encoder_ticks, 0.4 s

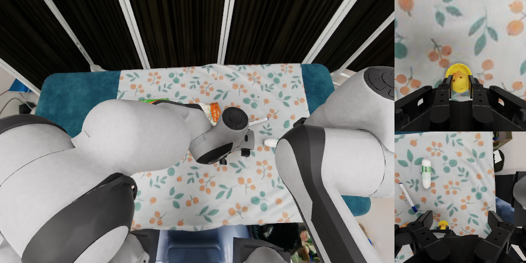R joints 0 -40 1 -153 -1 112 46, 328 -251 309, -3 -3 -100, -100 0 3, 85. L joints -16 22 -22 -134 19 153 -9, 394 -76 52, 0 1 -100, -100 -1 0, 24. Camera 156 -6 870, 36 4 -93, 9 -100 -1
2045,1595,2061,306,2040,3318,2567,85,1869,2295,1797,524,2262,3783,1947,24

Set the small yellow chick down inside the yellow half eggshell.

2045,1595,2061,306,2040,3318,2567,85,1865,2322,1800,543,2270,3789,1933,0
